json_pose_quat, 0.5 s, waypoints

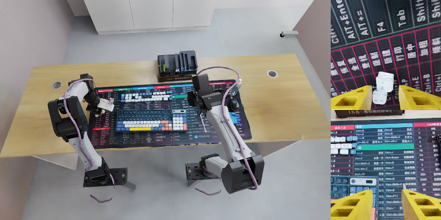R 309 -209 205, 59 -1 -81, -1 -100 1, 30. L 362 299 35, 0 -8 -100, -97 24 -1, 25. Camera -123 -48 936, 45 -1 -89, -6 -100 -1
{"right": {"position": [0.309, -0.209, 0.205], "rotation": [0.007, 0.951, -0.001, 0.310], "gripper": 0.030}, "left": {"position": [0.362, 0.299, 0.035], "rotation": [0.025, 0.617, -0.786, 0.028], "gripper": 0.025}}

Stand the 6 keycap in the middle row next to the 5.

{"right": {"rotation": [0.007, 0.950, -0.001, 0.311]}, "left": {"position": [0.363, 0.297, 0.030], "rotation": [0.032, 0.621, -0.783, 0.027]}}
